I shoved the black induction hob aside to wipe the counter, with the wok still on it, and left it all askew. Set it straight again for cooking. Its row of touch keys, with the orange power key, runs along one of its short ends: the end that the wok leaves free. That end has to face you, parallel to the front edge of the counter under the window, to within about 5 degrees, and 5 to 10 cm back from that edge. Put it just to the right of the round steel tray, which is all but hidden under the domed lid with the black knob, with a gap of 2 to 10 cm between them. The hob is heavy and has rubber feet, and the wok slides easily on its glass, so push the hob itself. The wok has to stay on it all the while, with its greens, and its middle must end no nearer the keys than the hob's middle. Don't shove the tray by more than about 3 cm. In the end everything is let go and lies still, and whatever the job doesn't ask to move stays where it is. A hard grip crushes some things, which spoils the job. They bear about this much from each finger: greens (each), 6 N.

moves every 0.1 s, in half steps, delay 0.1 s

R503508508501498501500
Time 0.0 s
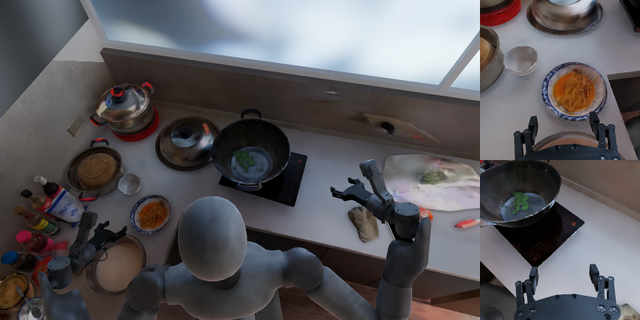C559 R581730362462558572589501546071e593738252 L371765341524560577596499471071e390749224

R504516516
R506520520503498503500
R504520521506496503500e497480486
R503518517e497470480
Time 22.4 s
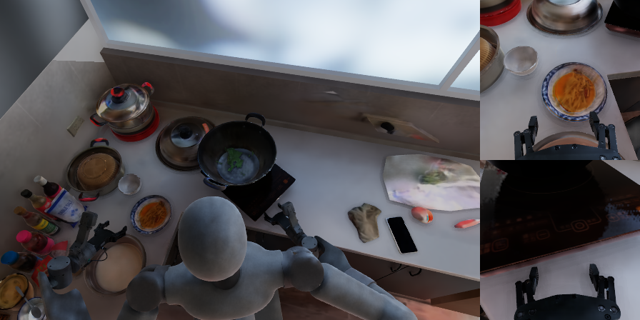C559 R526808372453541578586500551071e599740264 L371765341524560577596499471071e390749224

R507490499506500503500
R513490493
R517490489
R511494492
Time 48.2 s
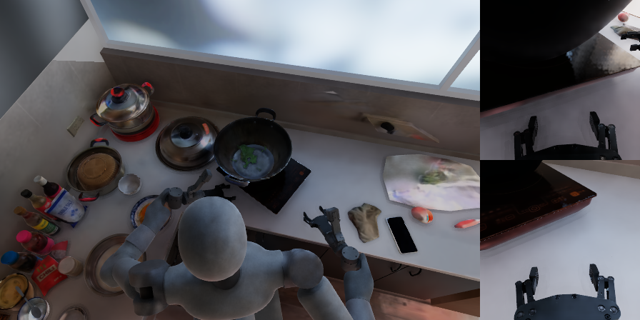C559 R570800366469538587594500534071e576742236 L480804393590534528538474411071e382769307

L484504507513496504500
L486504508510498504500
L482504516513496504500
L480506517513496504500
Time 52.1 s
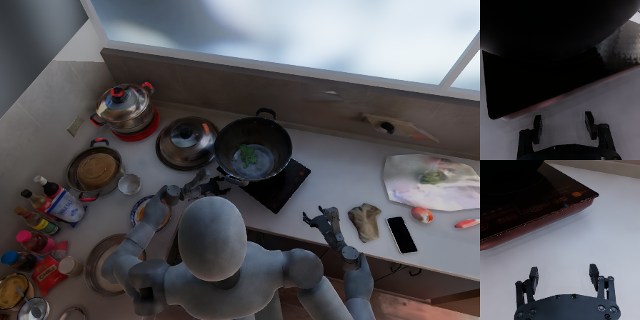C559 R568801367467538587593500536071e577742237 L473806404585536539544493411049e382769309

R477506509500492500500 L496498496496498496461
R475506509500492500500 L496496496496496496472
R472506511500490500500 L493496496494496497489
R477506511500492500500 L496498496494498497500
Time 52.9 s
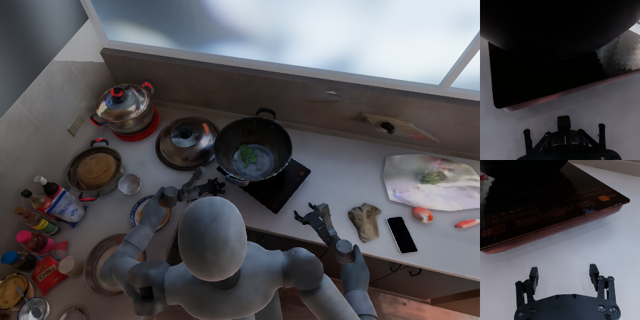C559 R559803371457537582589500546071e581746242 L471805403585534540547485413000e381769307

R486504506 L497498497
R489504506499496499500 L499498499497498497500
R486504506499496499500 L497496500
R484502507500494500500 L496496499497498497500
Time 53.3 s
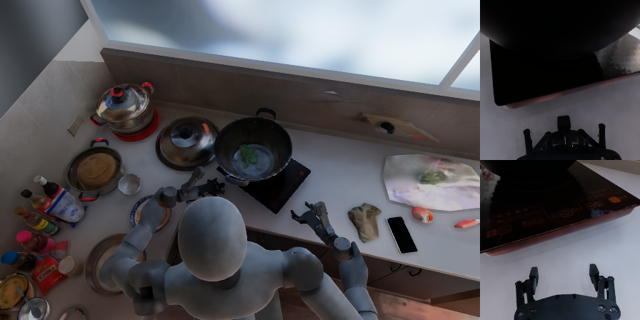C559 R556804372454538580587500550071e583747245 L471805403585533540548482414000e381769306

R486504506 L497498500
R489504506500496500500 L499498499499498499500
R490504504 L499498499497498497500
R490502504500496500500 L499498499
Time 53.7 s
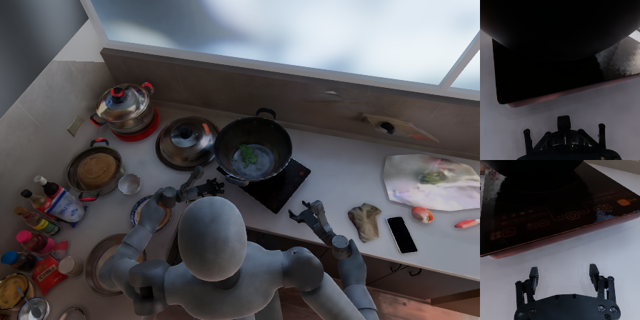C559 R553804373451538579585500552071e584748246 L470804402585533541548480415000e381769305

R490504504
R494502503 L497500500499498499500
R496502501500498500500 L497500500
R494502503 L499498499
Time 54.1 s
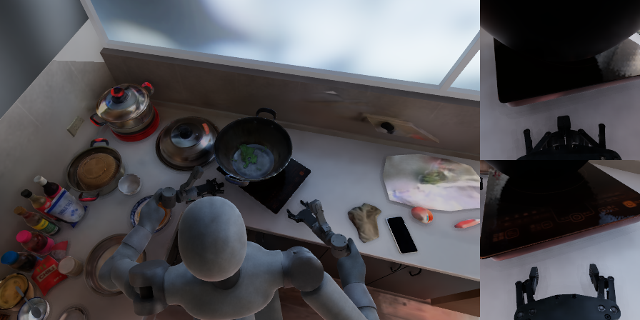C559 R551805374450537578584500554071e585748248 L470804402585532541549479415000e380769305

R494502503 L499496499499500499500
R494502503500498500500
R494502503 L499498501497498500500
R494502503500496500500
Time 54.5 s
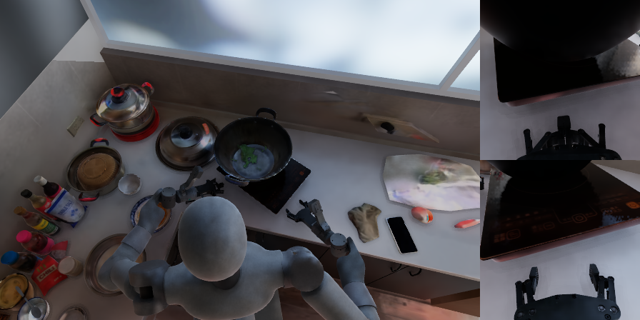C559 R550805374449537578584500555071e585749248 L470804402585532541549478416000e380769305

R494504503 L499496501
R494502503 L497498500499498499500
R494502503500498500500
R493502504 L499500499497500497500
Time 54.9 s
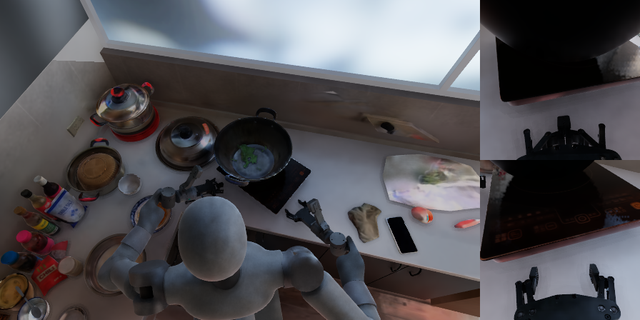C559 R549806375448537577583500556071e586749249 L470803402585532541549477416000e380769305

R493502504
R496502501499498499500
hold
hold
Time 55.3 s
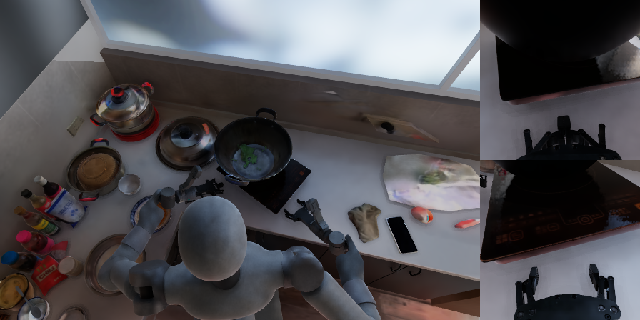C559 R548806375447538576582501557071e586750250 L469803402585532541549476416000e380769304

hold
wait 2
R496500504 L507504507501494501500
R494502506 L514508511503490503500
R493502507 L518508507503492503500
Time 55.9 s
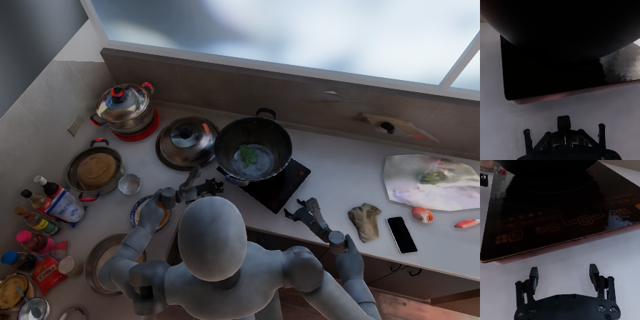C559 R548806375447538576582500557071e586750251 L470804404584532544552477418000e381769304

R493502507 L516508507506494503500
R493502507 L514510508506494503500
R493504504 L513510507504494501500
R494502503 L510506504
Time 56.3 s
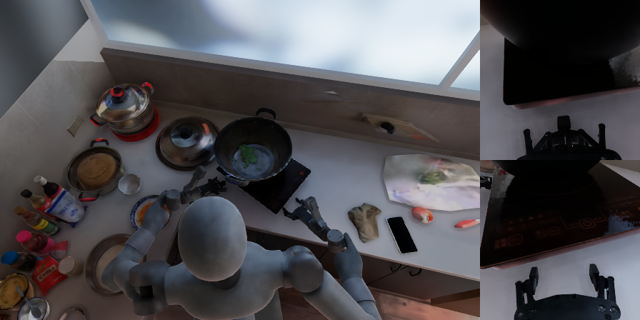C559 R547806377447538576582500558071e587751252 L472805406580532550557480420000e383771304

R494502503 L510504504503496503500
R494502506 L508504508503496503500
R493500504 L513504504501496501500
R494500503 L507504504
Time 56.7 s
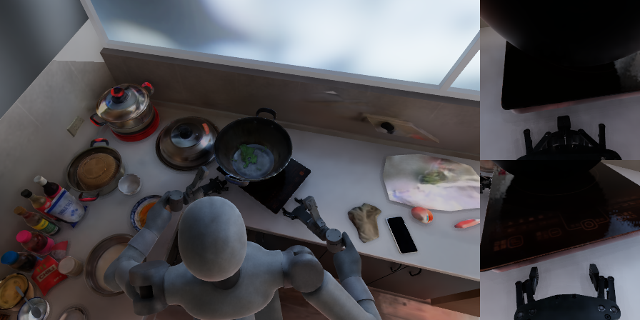C559 R546807378447538576582500557071e587751252 L474806408578532553560483422000e384773304

R493498504 L507500501
R493496504 L507496501
R493492504 L506494503
R493492504 L503496503
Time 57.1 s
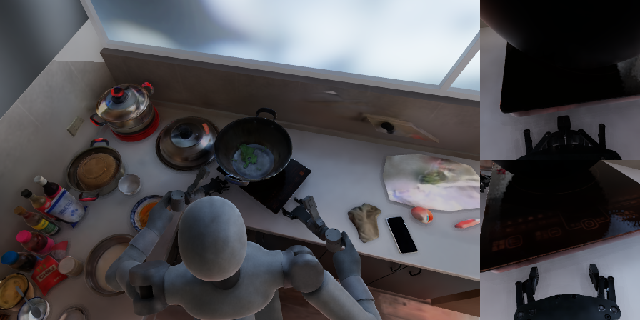C559 R546807378447539575582500557071e587752253 L475806408578533554561482423000e385773305

R493490504 L503494503
R493490504 L504494501
R492488506 L503492503
R492488506 L503490503
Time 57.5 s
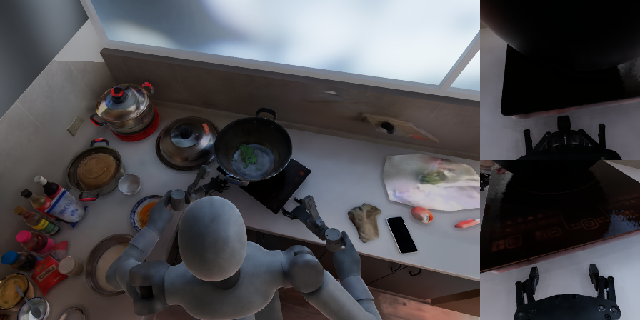C559 R546807378447540575582500557071e587751253 L475806409578533553561483423000e385773305

R492486506 L504490501
R492484506 L504486504
R492482506 L504482504
R492480506 L504478504
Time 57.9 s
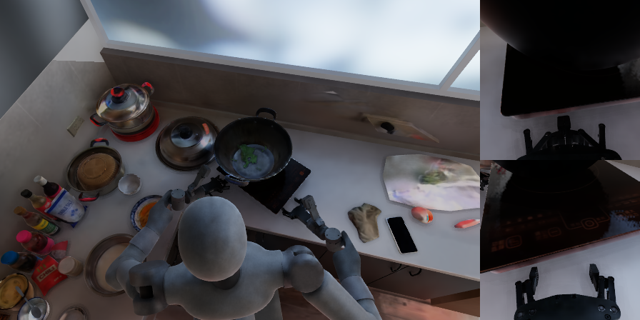C559 R546807378448540575582500557071e587751253 L475806409578534553561482423000e385773305

R492476506 L504476504
R492478506506498503500 L504476504
R490480507506498503500 L506478506
R490480507506498503500 L506478506
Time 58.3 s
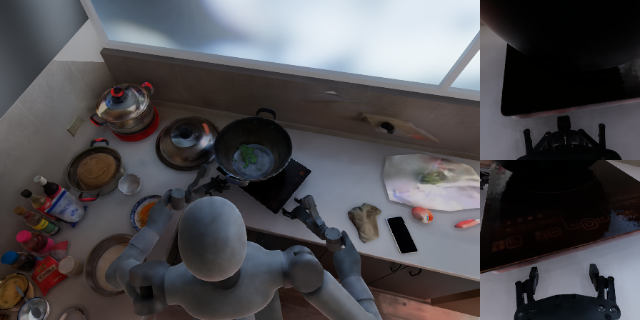C559 R545807378448541575582500557071e587751253 L475806409577535553561482423000e385773305

R490480507506498503500 L506478506
R490480507506500503500 L507478504506502497500
R492480506506500503500 L507478504
R493482507 L506480503
R493484507 L506482503
R493484507 L506482503
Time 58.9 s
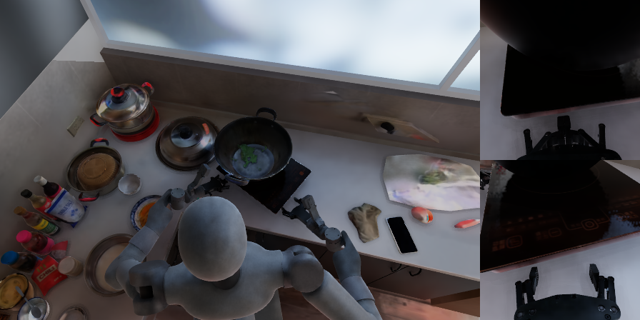C559 R545807378448540575582500557071e587751253 L475805409577535553561483423000e385772306

R494486506 L507486501
R496488504 L506488500
R496490504 L506492500
R496490504 L506492500
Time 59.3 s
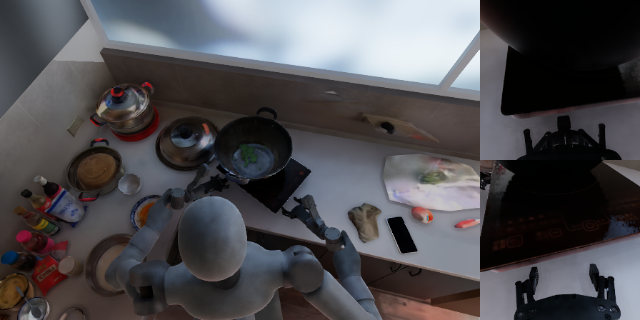C559 R545806378447539575582500557071e587751253 L474804409577534554561483423000e385772306

R496490504 L507492499
R496490504 L507492499
R496490504 L506492500
R496490504 L506492500
R496492504 L504494499
R497492503 L506496497
R497492503 L506496497
R497492503 L504496499
R497492503 L504496499
R497492503 L506496497
R497492503 L506496497
R497492503 L504496499
R497494503 L506498497
R497494503 L506498497
R497494503 L504498499
R497494503 L506498500
R496494501 L504498501
R494494503 L504498504
R493496504 L504498507
R493496504501502501500 L504500507
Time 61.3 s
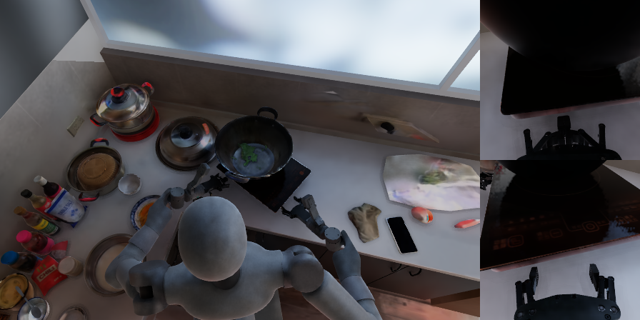C559 R545805378447539576582500557071e587751253 L475803410578533554561484422000e385772306

R494496503 L504502504
R494498503 L504502504
R494498503500502500500 L504502504
R494496503 L504502504
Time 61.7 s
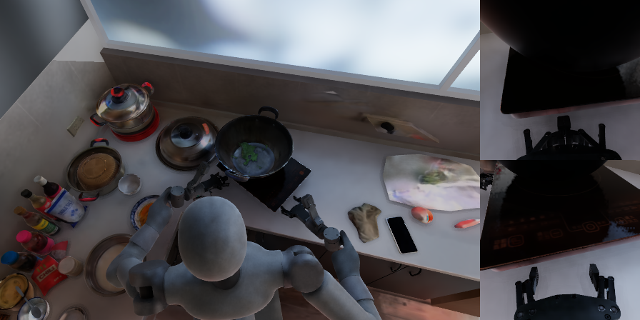C559 R544805379448538576583500556071e587752253 L475803412578533554561484422000e385772307

R494498503 L504502504
R494498503 L503504506
R496498501 L504504504
R496498501501502501500 L504502504
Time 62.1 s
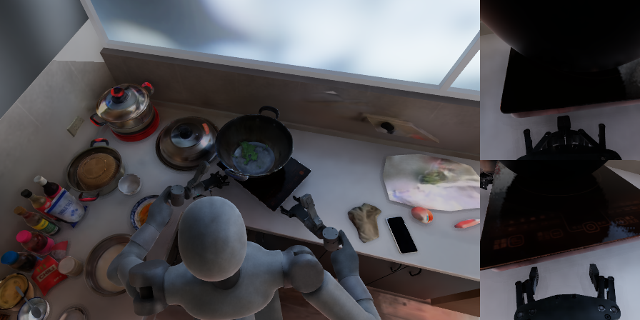C559 R544805379449539577583500556071e586752253 L475803413578533554561483422000e386772308

R496498501 L504502504
R494498503 L504504504
R494498503500502500500 L504504504
R496498501 L504504504
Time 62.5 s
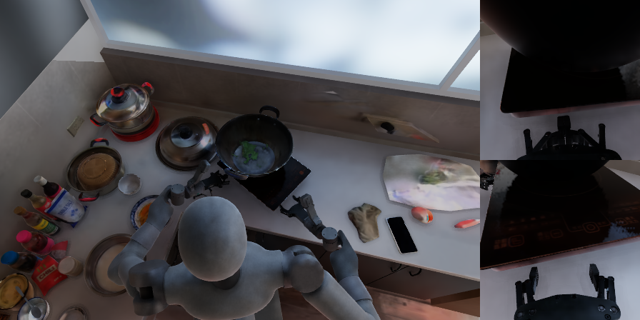C559 R543805380449538577584500555071e586752253 L475803414578533554561484422000e386772309

R496498501 L504504501
L503504500
L504506499
L504506499
L503506497
L503506497
L503506497
L503506497
L503506497
L503506497
L503506497
L503506497
L503506497
L503506497
L504506501
R496498501500502500500 L503506506
R494498503500504500500 L503506508
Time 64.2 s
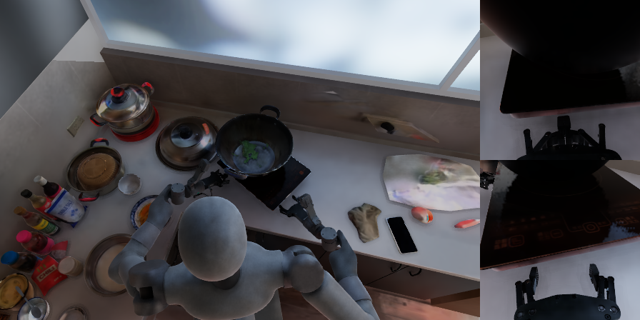C559 R543805380450538578584500554071e586753253 L475802415578532554561484422000e387772310

R493498504 L503508511
R493498504501504501500 L503508514
R494498506 L503508514
R494498506500504500500 L503508511
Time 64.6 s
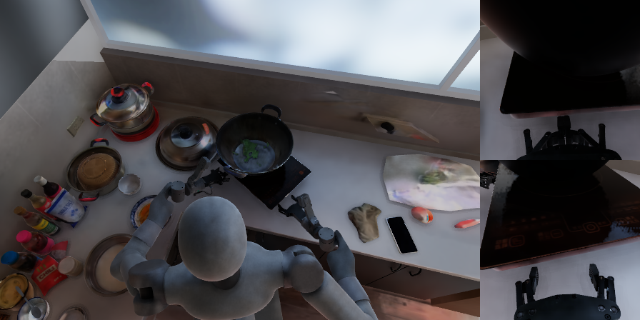C559 R542805380452538579585500552071e585754252 L475802418578532554560484422000e388772312

R494498506 L503510511
R494498506500504500500 L503510511
R496496507 L504510513500502503500
R493496507501504501500 L504510513
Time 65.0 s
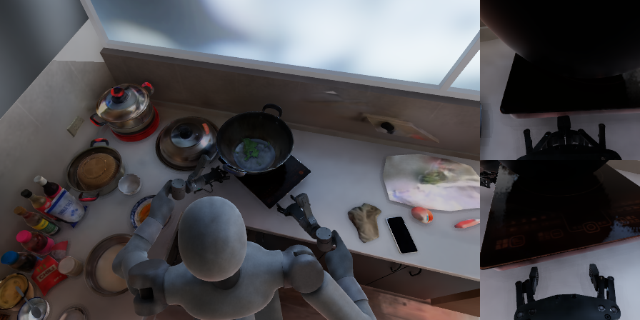C559 R541805381454539580587500550071e584755252 L475802420578532553560484422000e390771314

R493496507503504500500 L503508514
R494496506501504499500 L503510511
R494496506500504500500 L503510511
R493496507 L503510511
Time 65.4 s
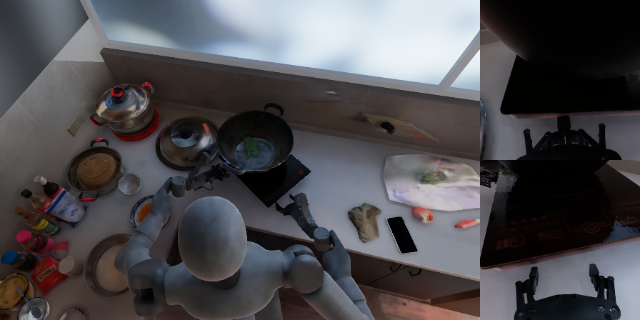C559 R540805382456539581588500548071e583756252 L475802423578532553560485421000e391770317

R494494508501504501500 L504510513
R496494507 L504510513
R496494507503504500500 L504510510
R497496506 L503512506
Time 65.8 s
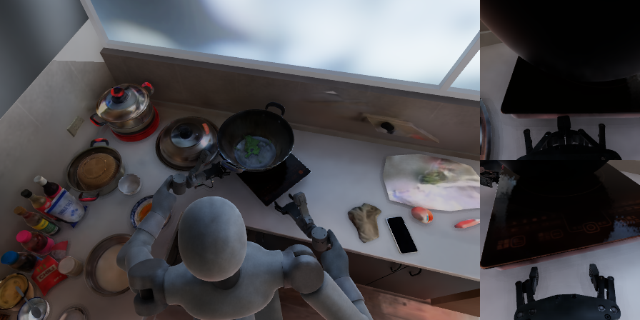C559 R539805383457539582589501546071e583757253 L476801426578532553560485421000e393770319

R496496504 L503512506
R497494506501502499500 L504510507
R497494506 L504510507
R497496506500504500500 L503512506
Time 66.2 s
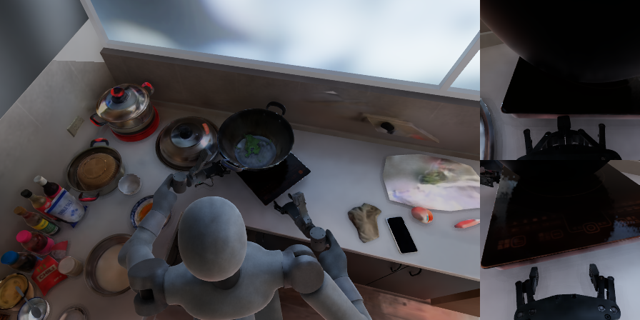C559 R538805384459539583589500545071e582758253 L476801428578532553560485421000e394769320

R497496506 L504512504
R497496506 L504512504
R497496506 L503512503
R499496504 L503514500
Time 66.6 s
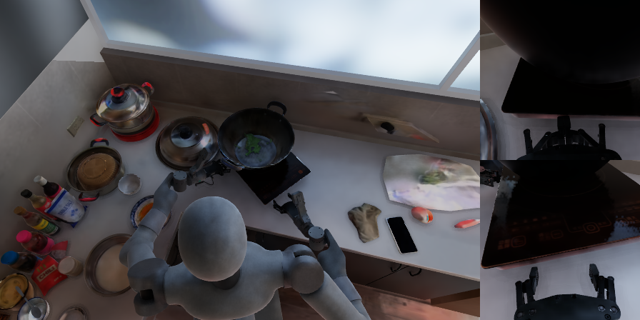C559 R537805384460539583590501543071e582758253 L476801429578532553560485421000e395769322

R499496504503502500500 L504514501
R499496504 L504514501
R499496504 L504514501
R499496504500502500500 L504514501
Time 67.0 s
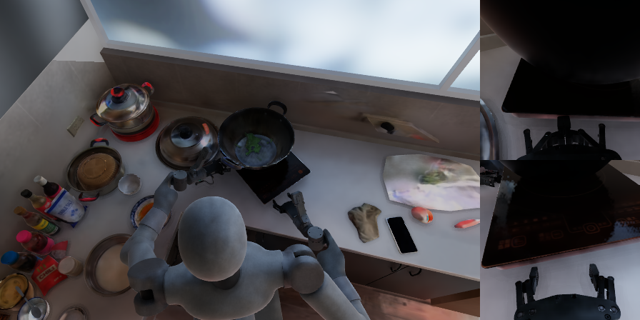C559 R537805385460538583590500543071e581759253 L476801430578532553560485421000e396769323

R499496504 L504514501
R499496504501504499500 L504516501
R499498504 L504516501
R499498504 L504516501
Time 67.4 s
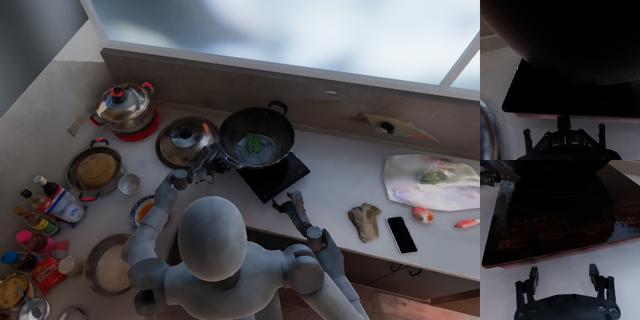C559 R537805385462539584591500541071e581759253 L476801432578531554560485421000e396768323

R500498503 L504516499
L503516497
L504516496
L504516496
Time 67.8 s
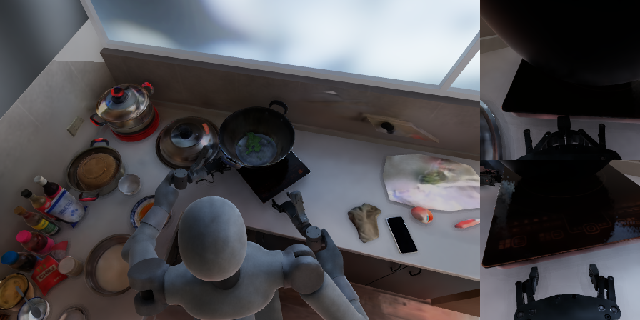C559 R536805385462539584591500541071e581760253 L477801432578531554560485421000e397768324

L504516496
L504516496
L504516496
L504516496
L504516496
L504516496
L503516494
L503516494
L503516494
L503516494
L504516499
L504514501
L506512506
L507512510
L507510510496502501500
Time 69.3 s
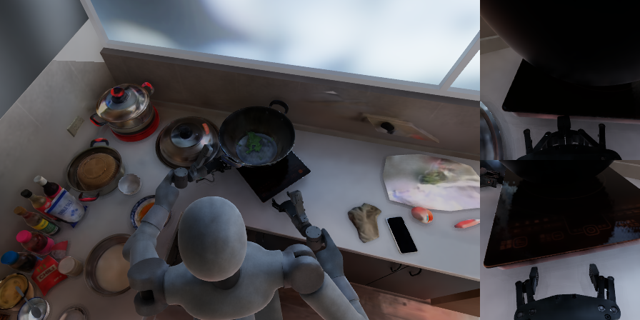C559 R536804386462538585591500541071e581760253 L477801433578532553560485421000e398768325

R501510496 L508508511
R503512494 L508508511
R504514496 L500500500500500500500
R504512496 L500500500
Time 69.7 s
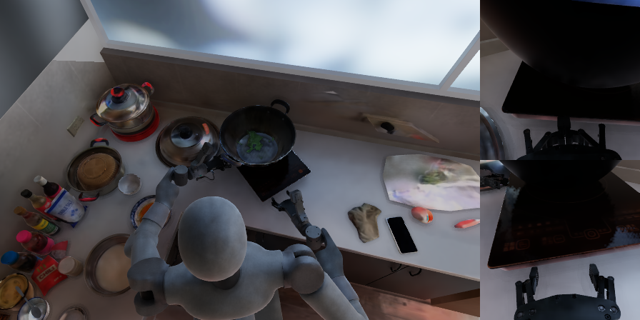C559 R536803386462536585591499541071e581760253 L478798435580530552557485419000e399766327

R503510497 L489526494496498504500
R500506497 L483532492493498504500
R500506497 L483534494493496504500
R501504499 L480536497493496504500
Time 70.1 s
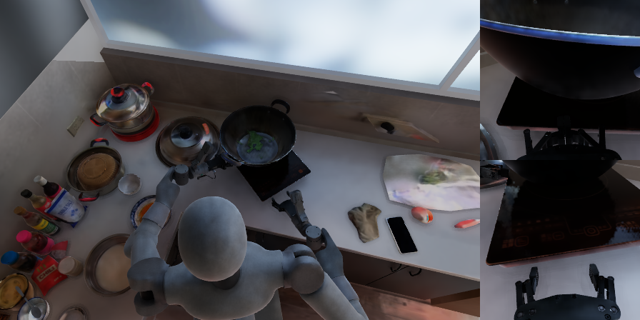C559 R536804386462537585591500541071e581760253 L480795434581528551556486418000e399766327

L482534499493496504500
L482534499494496506500
L480534500494496506500
L484526499496498504500
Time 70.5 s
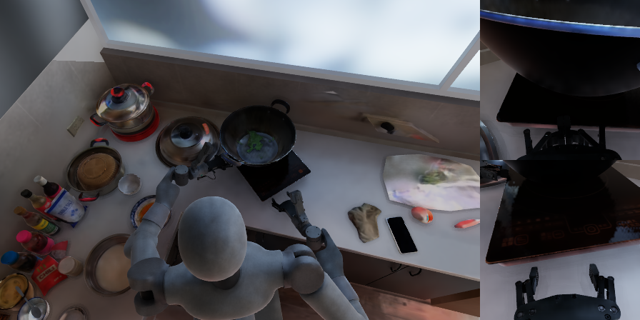C559 R536804386462538585591500541071e581760253 L479797434581529552557485419000e399767327

L493516499
L496508499
L499506499
hold
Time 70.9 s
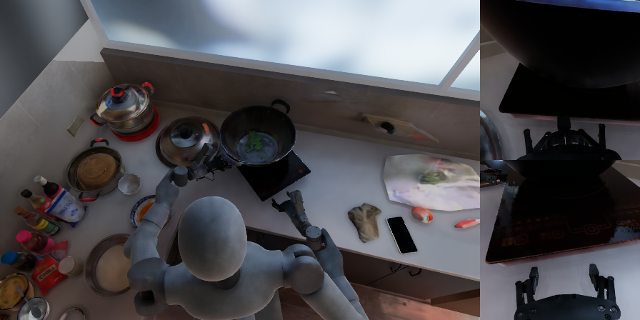C559 R536804386462538585591500541071e581760253 L478799434580530552558485420000e399767326

hold
hold
hold
L496504499
L492508497500500503500
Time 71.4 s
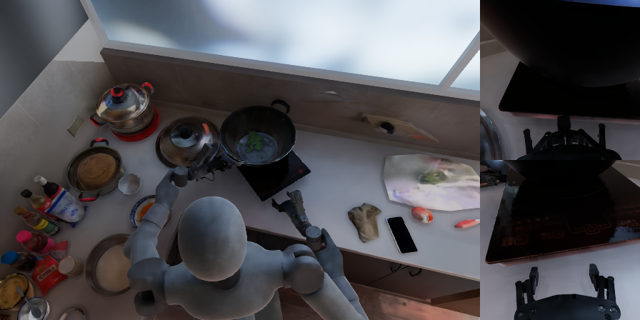C559 R536804386462538585591500541071e581760253 L478799434580531552558485420000e398767326

L492508497
L496506499
L497506500501502501500
L497510500
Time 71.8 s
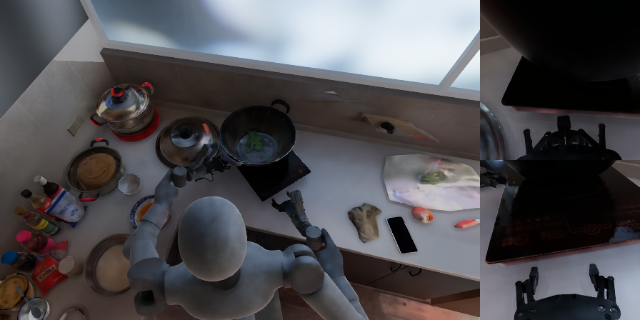C559 R536804386462538585591500541071e581760253 L476801434579532552558486420000e398767326

L497506500501502501500
L500502500
L501502501501502501500
L503504503
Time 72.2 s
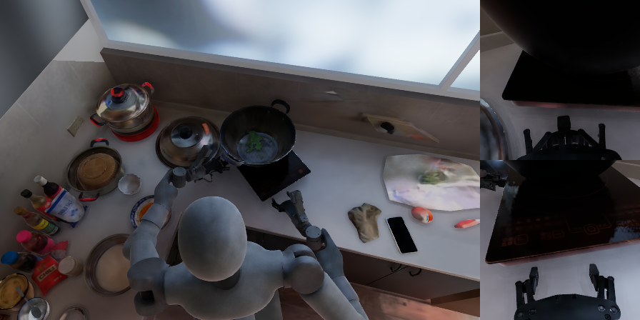C559 R536804386462538585591500541071e581760253 L475803433580532551557487419000e398767326

L504502504503502503500
L504502504
L504502504
L503504503501502501500
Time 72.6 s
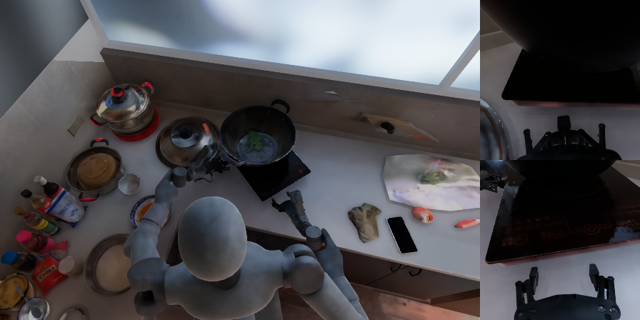C559 R536804386462538585591500541071e581760253 L475804434579533551557489418000e399766327

L504502501
L506500503
L504502504501502501500
L503504503
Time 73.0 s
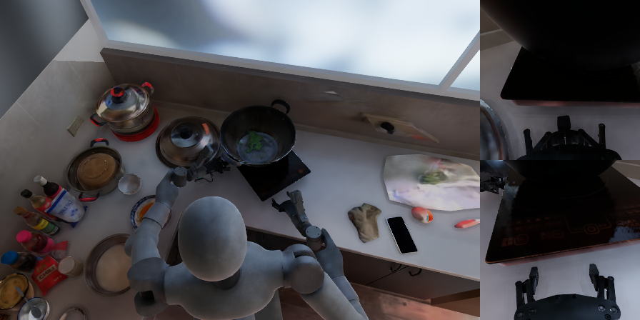C559 R536804386462538585591500541071e581760253 L476805435580534550556490418000e400766328

L504502504503502503500
L504500501
L504496501
L503496500
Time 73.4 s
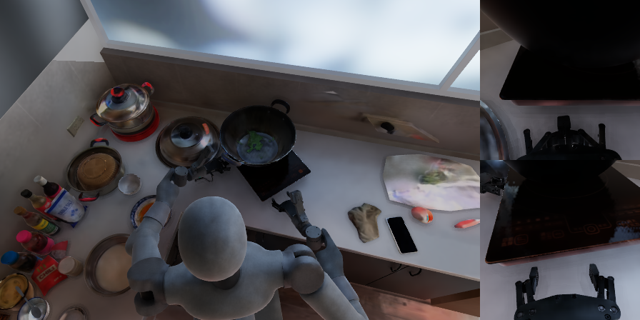C559 R536804386462538585591500541071e581760253 L476806435579534550556492417000e401766329

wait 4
L506500503
L510504504
L508506506
L507504504
L506502506
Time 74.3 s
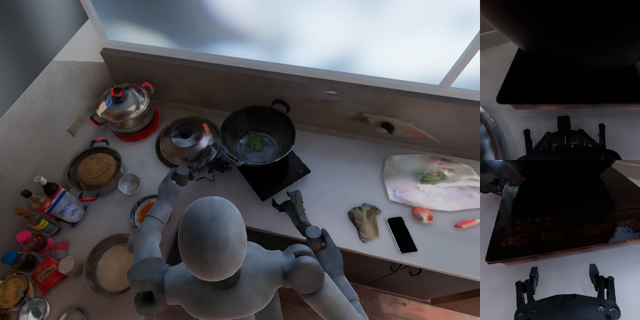C559 R536804386462538585591500541071e581760253 L478807436580534550555492417000e402765330

L506502506
L504502504
L506502503
L506500503
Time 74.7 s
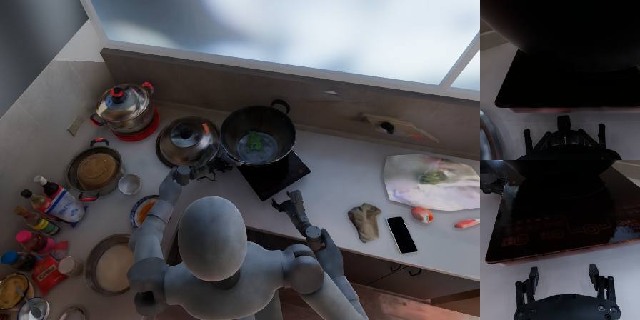C559 R536804386462538585591500541071e581760253 L479807437580534550556492417000e403765331

L506498503
L506494503
L506490503
L506486503
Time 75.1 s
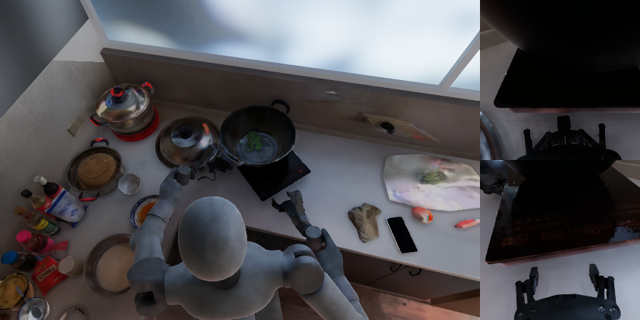C559 R536804386462538585591500541071e581760253 L479807437579535550556492417000e404765331

L507482504
L507478504
L507476504
L507476504
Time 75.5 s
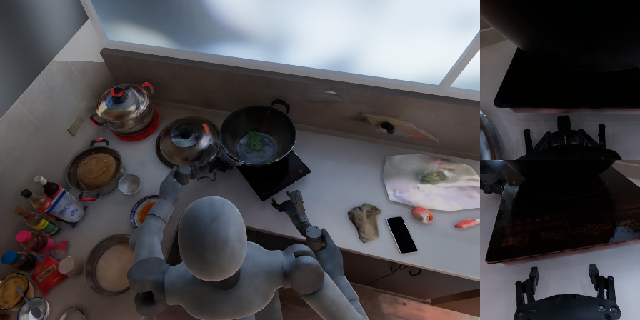C559 R536804386462538585591500541071e581760253 L479807437579536550556491418000e404765331

L507478504
L507478504
L507478504
L508478506
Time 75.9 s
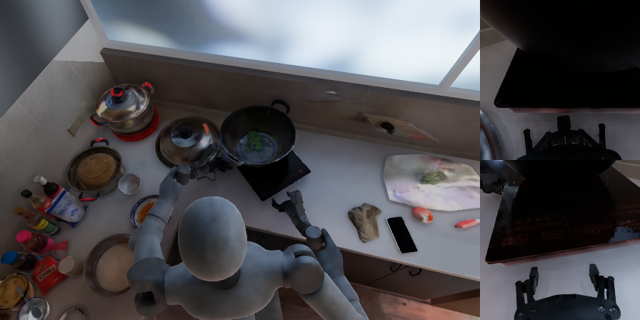C559 R536804386462538585591500541071e581760253 L479807437579537550556491418000e403765331

L507480504
L507482504
L507482504
L507480504
L507482504
L507484504
L506486503
L506486503
L506486503
L506488503
L506488503
L506488503
L506488503
L506488503
L506488503
L504490501
